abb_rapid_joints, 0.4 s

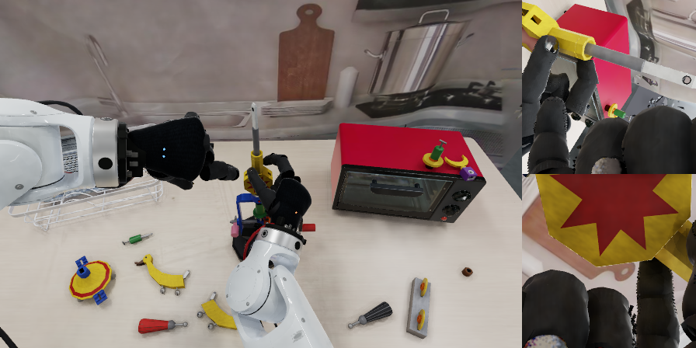R joints -95 -104 63 -93 -49 17 -45, 502 4 296, 70 66 27, -69 73 0, 18, tips -1 -140 191, 3 -170 186, -4 -127 90, 6 -125 86, 10 -127 69. L joints 32 -23 -34 -122 82 -34 13, 428 89 366, 53 -2 -85, 23 -96 16, 49, tips -40 128 191, -31 185 187, -11 134 94, -1 132 80, 10 126 67. Camera 95 -10 697, 69 2 -72, 0 -100 -3
T_ROB_R: MoveAbsJ [-94.7,-103.6,62.6,-92.6,-49.4,17.4,-45.3], vmax, fine, tool0;
T_ROB_R: g_MoveTo 18.1;
T_ROB_R: Set_thumb [-1.1,-139.9,190.8];
T_ROB_R: Set_index [3.5,-169.7,185.7];
T_ROB_R: Set_middle [-3.8,-127.0,90.3];
T_ROB_R: Set_ring [6.4,-125.3,85.8];
T_ROB_R: Set_little [10.3,-126.6,69.4];
T_ROB_L: MoveAbsJ [32.0,-23.1,-34.3,-121.9,81.6,-33.7,12.8], vmax, fine, tool0;
T_ROB_L: g_MoveTo 49.0;
T_ROB_L: Set_thumb [-40.0,128.4,191.5];
T_ROB_L: Set_index [-31.2,184.8,187.0];
T_ROB_L: Set_middle [-11.0,134.0,94.4];
T_ROB_L: Set_ring [-1.3,131.7,79.5];
T_ROB_L: Set_little [9.9,125.6,67.0];

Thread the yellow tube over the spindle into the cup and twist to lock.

T_ROB_R: MoveAbsJ [-94.2,-103.7,63.3,-92.3,-48.9,17.3,-45.1], vmax, fine, tool0;
T_ROB_R: g_MoveTo 36.8;
T_ROB_R: Set_thumb [-1.7,-139.9,190.9];
T_ROB_R: Set_index [3.3,-170.0,185.9];
T_ROB_R: Set_middle [-3.8,-127.0,90.2];
T_ROB_R: Set_ring [6.3,-125.3,85.8];
T_ROB_L: g_MoveTo 50.3;
T_ROB_L: Set_thumb [-39.2,128.0,191.7];
T_ROB_L: Set_index [-31.2,184.7,187.0];
T_ROB_L: Set_ring [-1.4,131.8,79.4];
